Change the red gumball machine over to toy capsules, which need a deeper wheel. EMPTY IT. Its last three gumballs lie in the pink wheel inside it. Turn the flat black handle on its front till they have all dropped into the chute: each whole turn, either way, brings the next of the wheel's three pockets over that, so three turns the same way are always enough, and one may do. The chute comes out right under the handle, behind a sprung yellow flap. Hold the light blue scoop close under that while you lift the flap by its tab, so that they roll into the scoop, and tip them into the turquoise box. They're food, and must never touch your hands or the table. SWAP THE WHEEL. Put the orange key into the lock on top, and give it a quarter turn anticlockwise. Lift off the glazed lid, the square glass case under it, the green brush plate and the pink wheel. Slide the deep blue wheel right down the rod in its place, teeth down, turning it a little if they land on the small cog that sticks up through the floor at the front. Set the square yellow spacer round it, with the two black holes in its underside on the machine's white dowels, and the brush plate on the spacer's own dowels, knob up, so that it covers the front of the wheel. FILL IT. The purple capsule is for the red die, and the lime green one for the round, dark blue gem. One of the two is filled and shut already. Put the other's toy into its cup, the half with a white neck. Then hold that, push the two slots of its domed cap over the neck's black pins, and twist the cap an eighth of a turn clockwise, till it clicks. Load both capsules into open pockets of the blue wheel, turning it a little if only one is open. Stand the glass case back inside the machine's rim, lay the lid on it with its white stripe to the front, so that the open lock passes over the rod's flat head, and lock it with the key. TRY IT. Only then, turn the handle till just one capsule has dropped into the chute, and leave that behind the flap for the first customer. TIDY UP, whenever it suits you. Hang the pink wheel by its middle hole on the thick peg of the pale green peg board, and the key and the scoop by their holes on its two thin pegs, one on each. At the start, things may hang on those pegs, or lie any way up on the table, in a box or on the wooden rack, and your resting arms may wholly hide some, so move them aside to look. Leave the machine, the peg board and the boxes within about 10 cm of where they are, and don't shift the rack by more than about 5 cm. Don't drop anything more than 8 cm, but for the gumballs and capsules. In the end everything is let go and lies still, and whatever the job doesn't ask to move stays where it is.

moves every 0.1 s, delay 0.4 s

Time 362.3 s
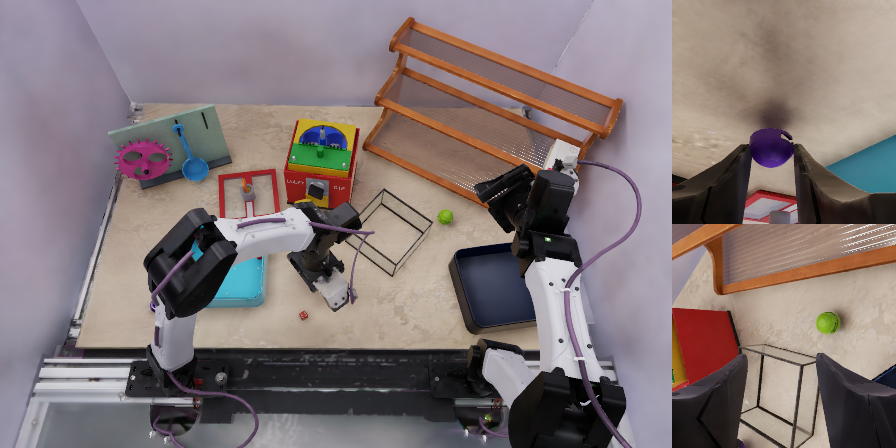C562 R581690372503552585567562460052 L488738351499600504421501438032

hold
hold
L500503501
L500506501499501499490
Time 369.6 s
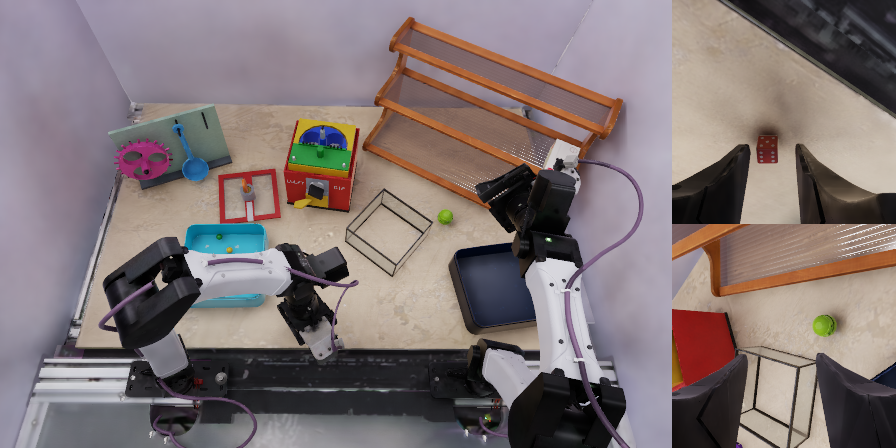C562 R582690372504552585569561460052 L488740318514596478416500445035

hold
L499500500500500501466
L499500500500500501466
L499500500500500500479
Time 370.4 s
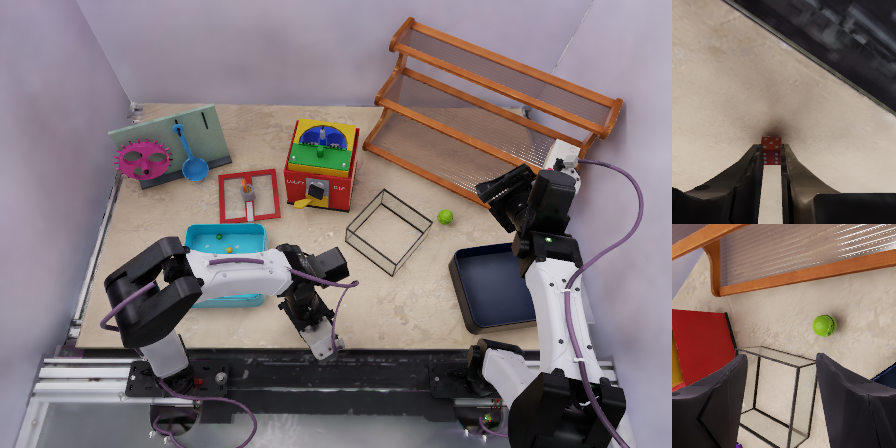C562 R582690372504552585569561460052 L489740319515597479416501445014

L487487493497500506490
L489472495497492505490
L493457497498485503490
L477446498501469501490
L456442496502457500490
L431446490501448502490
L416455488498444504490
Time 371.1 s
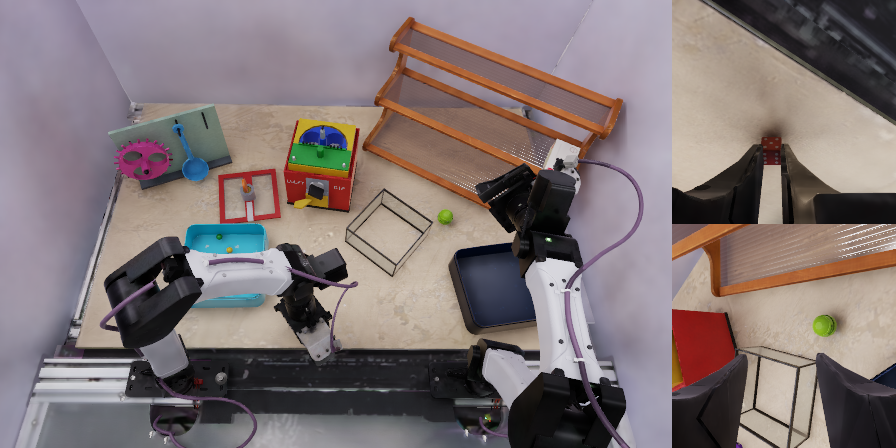C562 R582690372504552585569561460052 L485738317509597476419493442014

L415464489497446504490
L418468491497449503490
L426476496498455502490
L433481499499461501490
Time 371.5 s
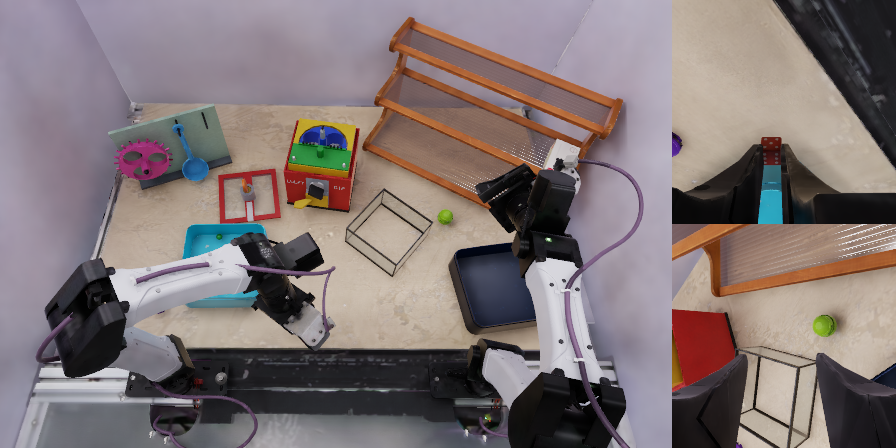C562 R582690372504552585569561460052 L471720316521597487449499414014

L440490502499468501490
L446496505499475500490
L449501510501481500490
L452504514503486499490
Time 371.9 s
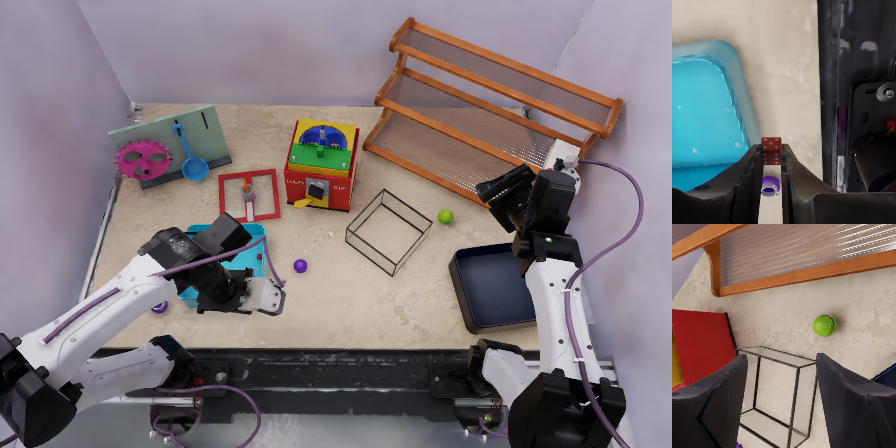C562 R582690372504552585569561460052 L448711317526596501499501400014

L449510523506489499490
L444515531508490500490
L447527531505491499490
L452535530503492499490
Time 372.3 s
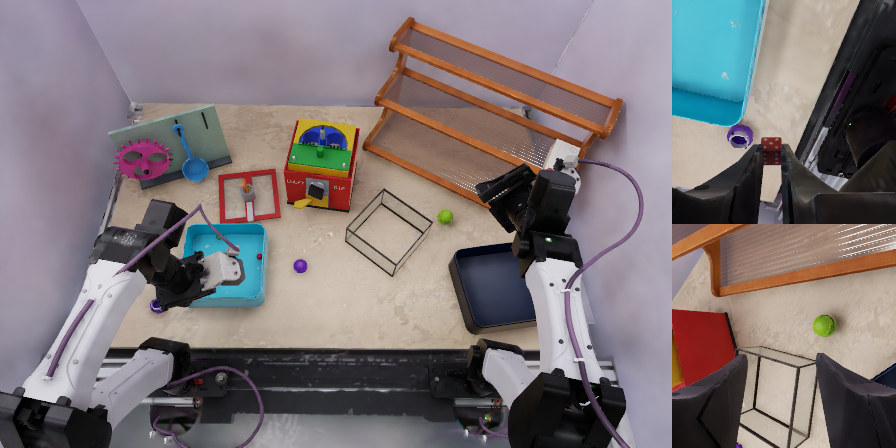C562 R582690372504552585569561460052 L429710320522597510533502406014

L472535520503497498490
L487531514504500498490
L498518509506502499490
L501512506505502498490
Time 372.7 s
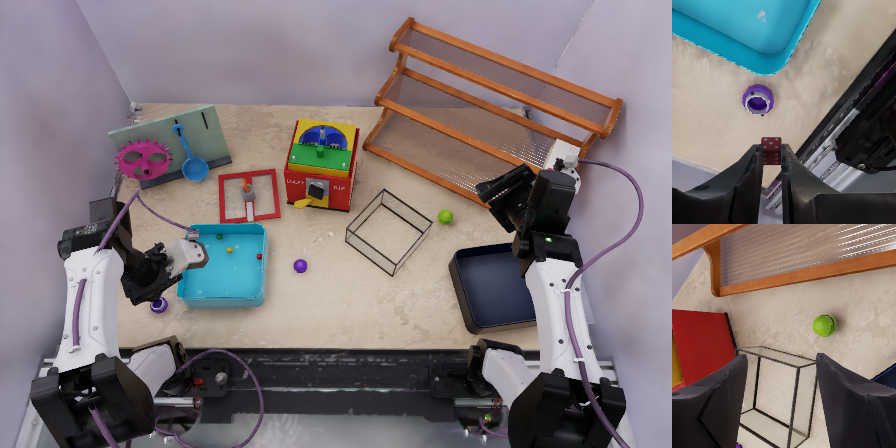C562 R582690372504552585569561460052 L412718325520597511550499413014

L501505507504501498490
L501502507504501498490
L501500507504501498490
L501499506504501498490
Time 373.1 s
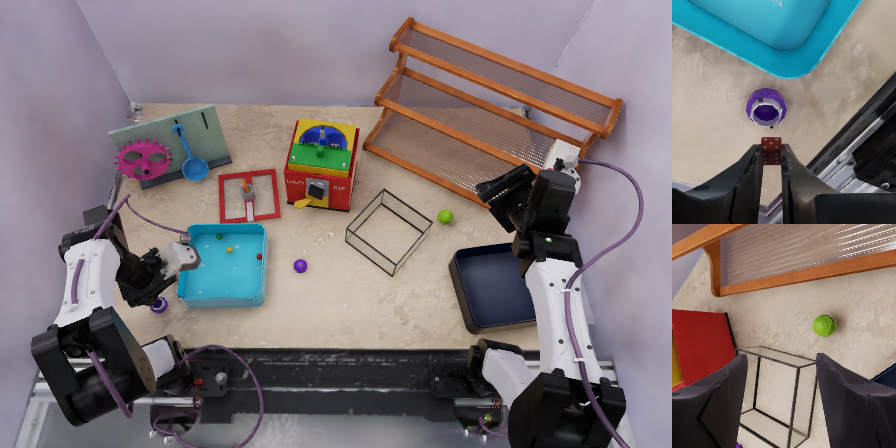C562 R582690372504552585569561460052 L409727326521597510551498414014

L502499505503501498490
L502499504503501498490
L502499504503500498490
L501499503
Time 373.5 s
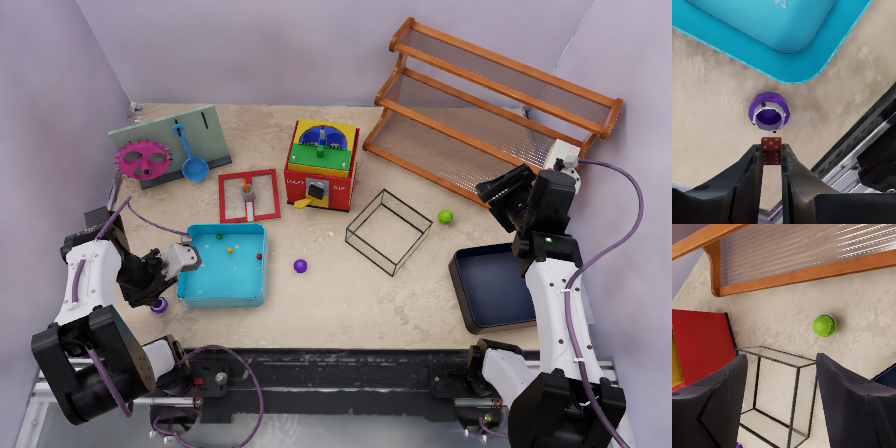C562 R582690372504552585569561460052 L409728326520597510550499414014

hold
hold
hold
hold
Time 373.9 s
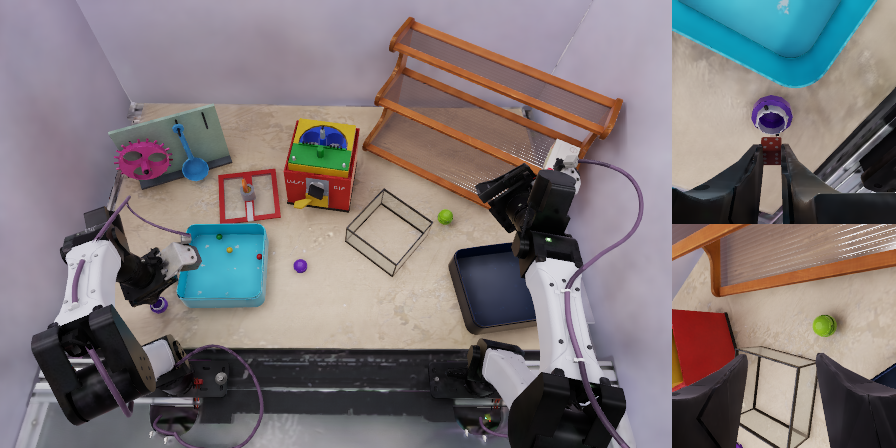C562 R582690372504552585569561460052 L409728327522597512550499413014

hold
L500504500
L500508500499500500490
L500511500
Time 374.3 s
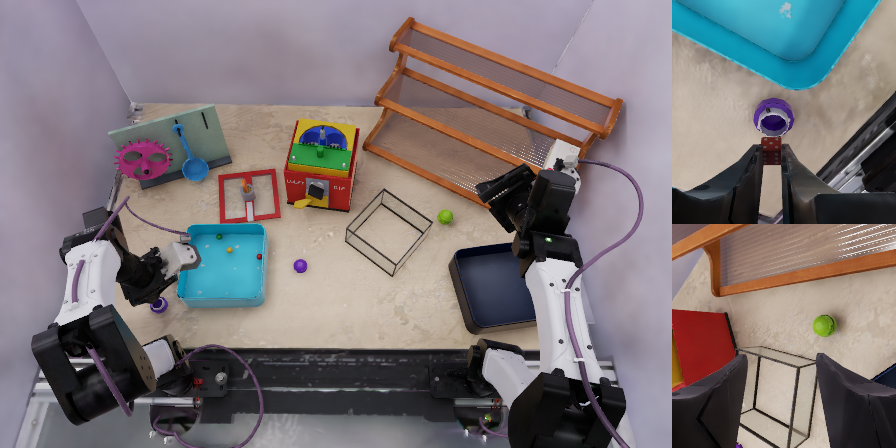C562 R582690372504552585569561460052 L409728327523597513550500413014

L499508501
L499508501498500500490
L500509501
L500511501
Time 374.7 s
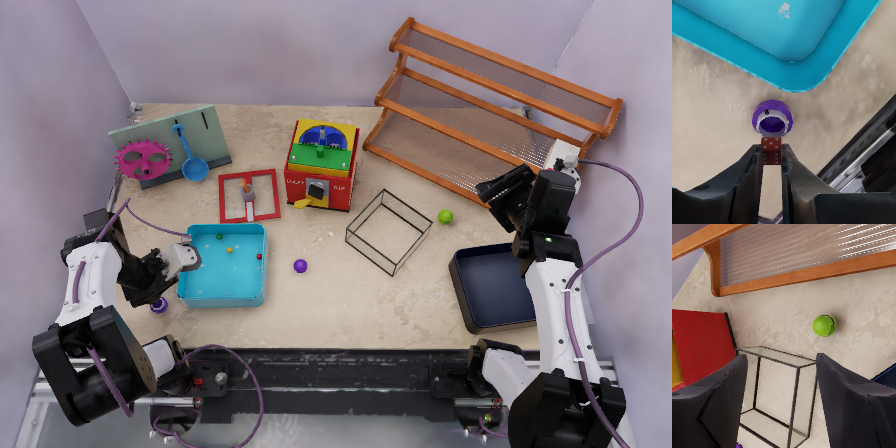C562 R582690372504552585569561460052 L409729327523597513550500413014

L500511500
L500507501
L500504501
L500503501
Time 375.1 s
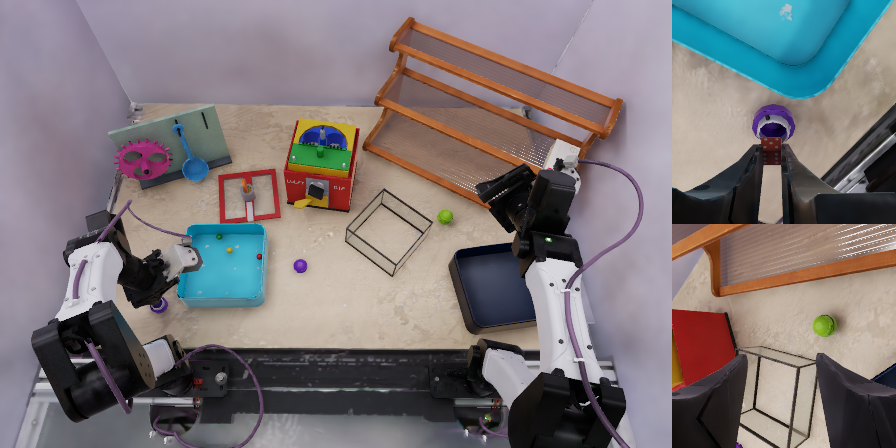C562 R582690372504552585569561460052 L409731327523597513550500413014

L500503500
L501503499
L501502499
L501502499
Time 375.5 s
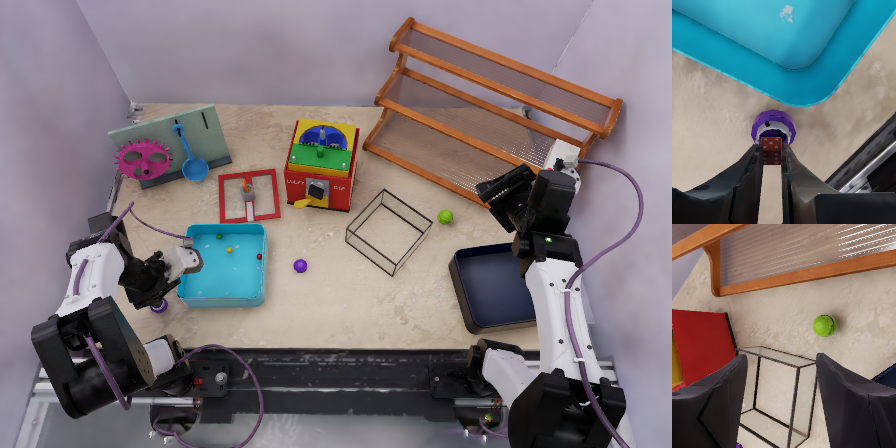C562 R582690372504552585569561460052 L409732328523597513550500413014

hold
hold
hold
hold
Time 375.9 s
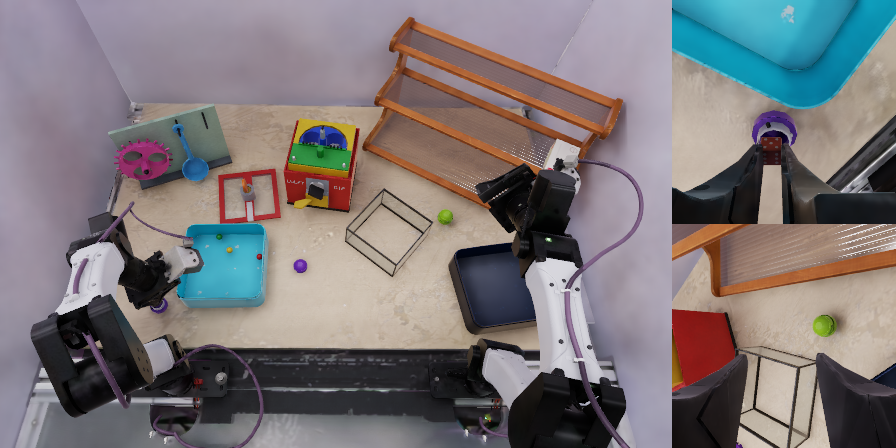C562 R582690372504552585569561460052 L409733328523597512550499413014

L499500499
L499500498
L499500498
L499500498
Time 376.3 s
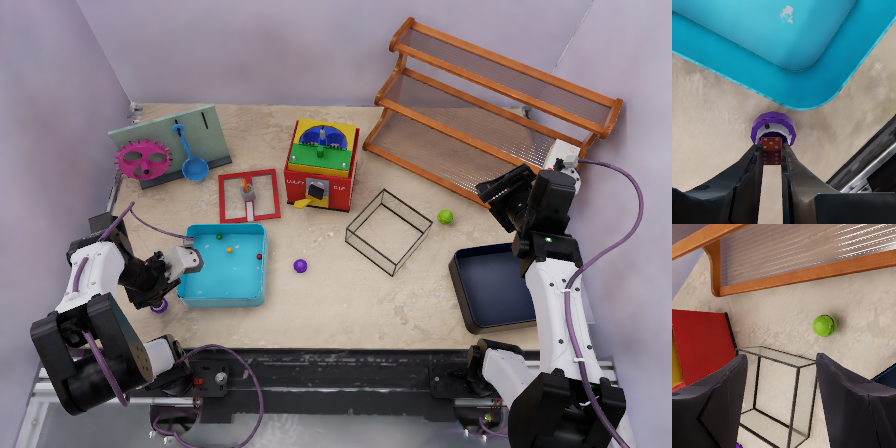C562 R582690372504552585569561460052 L409733327523597512550499413014

hold
hold
L499500499499500501521
L499500499499500501521
L499500499499500501519
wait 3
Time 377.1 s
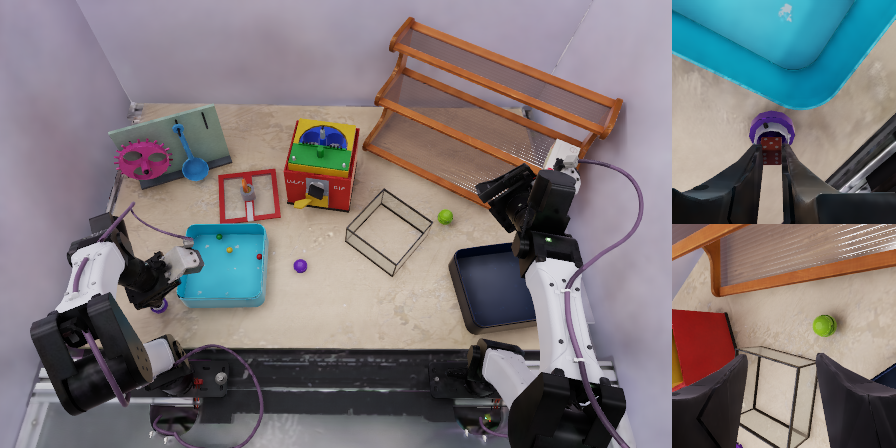C562 R582690372504552585569561460052 L409733327522597511550498414033

hold
L499483499
L497466498500501499500
L498469500504514495500
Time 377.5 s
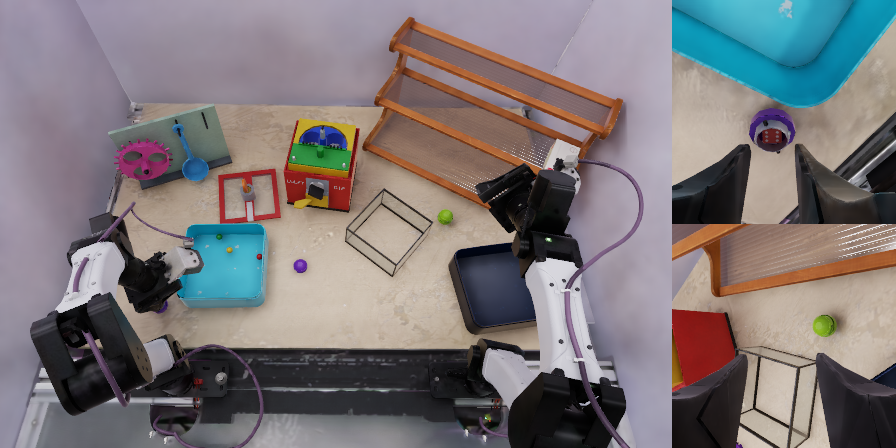C562 R582690372504552585569561460052 L409733327522597511550498414034

L500479503509527491500
L503493499507526490500
L506498499504520492500
L506497503504512494500
L505495504504507496500
L504495504503504496500
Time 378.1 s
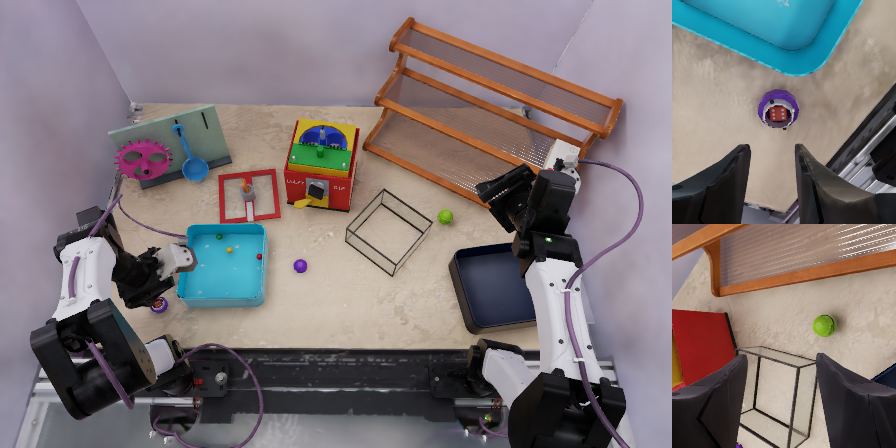C562 R582690372504552585569561460052 L407727327525596510541499409034

L503495504503502497500
L502496504502501498500
L500496504
L499497503
